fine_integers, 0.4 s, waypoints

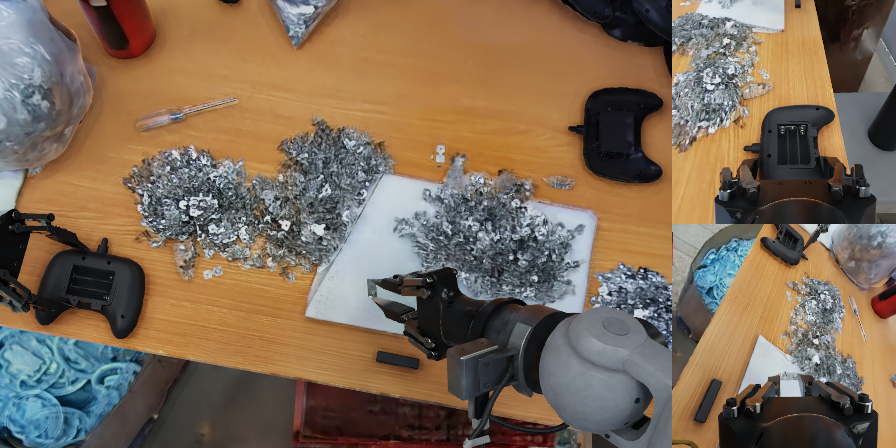R 401 -47 71, 29 64 -71, 80 24 55, 19. L 369 295 11, 1 -65 -76, -100 -1 -1, 67. Camera 164 -43 1038, 30 5 -95, 18 -98 0
40075,-4659,7088,-14837,-23930,-11517,1921,36890,29517,1096,18254,-18068,6781,6668

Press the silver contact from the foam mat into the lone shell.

40075,-4659,7288,-3482,-31233,-12305,1497,36873,29522,911,18321,-18033,6729,5976
